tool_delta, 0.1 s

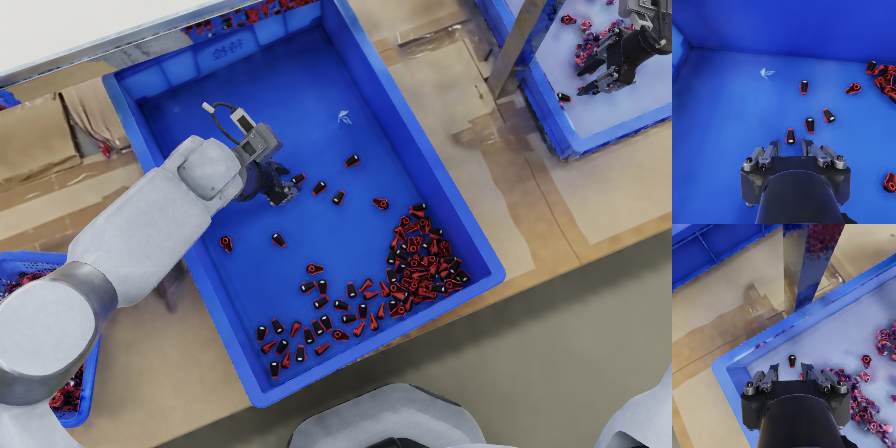R 417 1048 526, -28 96 4, 12 0 99, 36. L -75 1113 373, 35 90 26, 60 0 -80, 36. Camera 1132, 0 97 26, 100 0 0

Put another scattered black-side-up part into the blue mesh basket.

R526475455500501500501 L501500503500501499464
